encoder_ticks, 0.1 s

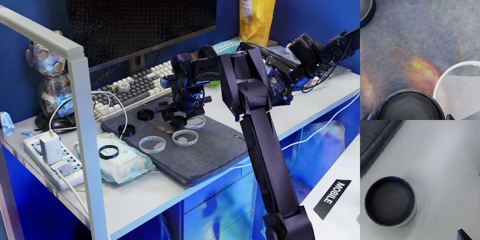R joints 14 72 35 -8 -6 -6, 327 -204 94, 63 28 -72, 38 -93 -2, 71. L joints -32 132 108 -31 -1 0, 506 11 65, 48 -28 -83, -50 -87 0, 52. Camera -198 897 725, 53 -68 -51, -79 -62 0
2206,2865,2446,1960,1975,1982,71,1687,3552,3278,1700,2032,2049,52

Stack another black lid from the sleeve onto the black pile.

2102,2752,2363,1975,1855,1892,72,1650,3513,3222,1728,2035,2055,42
